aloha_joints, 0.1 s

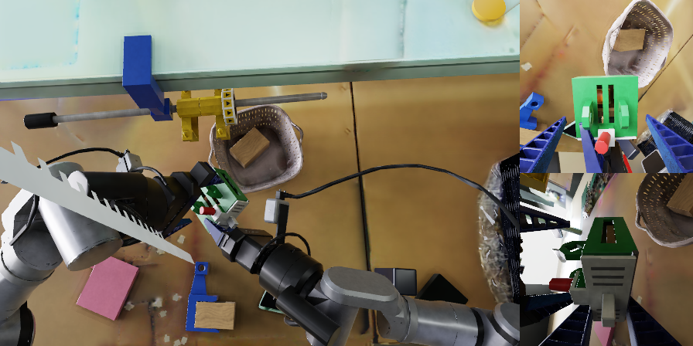R joints -37 -41 63 -126 -3 42 22, 341 90 169, 57 69 -43, 4 -55 -83, 38. L joints -40 50 -18 -120 71 91 -9, 375 108 214, 24 -39 -89, 65 -62 45, 103. Camera 253 2 924, 24 0 -97, 0 -100 0
[-0.704, 0.867, -0.314, -2.096, 1.235, 1.590, -0.164, 0.99, -0.640, -0.719, 1.098, -2.204, -0.052, 0.729, 0.380, 0.37]

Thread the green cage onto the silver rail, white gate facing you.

[-0.727, 0.932, -0.315, -2.119, 1.297, 1.572, -0.189, 1.00, -0.640, -0.719, 1.098, -2.204, -0.052, 0.729, 0.380, 0.00]
